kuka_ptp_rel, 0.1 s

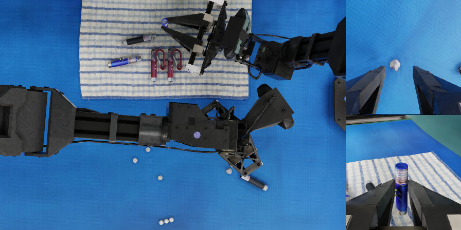R joints -19 32 46 1 -77 0, 159 -15 67, 34 94 -2, 94 -34 1, 12. L joints -6 54 -47 -5 72 -38, -77 -142 30, -9 -17 -98, -82 -54 17, 28. Camera -20 -14 860, 0 -1 -100, -2 -100 1

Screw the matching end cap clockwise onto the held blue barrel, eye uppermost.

R: PTP_REL {A1 -0.21, A2 -0.11, A3 0.08, A4 -0.15, A5 0.22, A6 0.01}
R: GRIP(0.0)
L: PTP_REL {A1 0.02, A2 0.02, A3 0.03, A4 0.00, A5 -0.05, A6 0.04}
L: GRIP(28.4)
